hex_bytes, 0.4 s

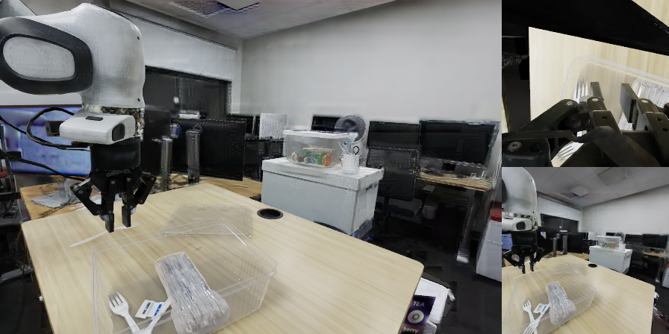R -239 213 421, -9 99 9, 66 0 75, 25. Camera 353, 1 22 98, 100 -5 0

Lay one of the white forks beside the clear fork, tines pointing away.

5C47E67B775A85BB81B89
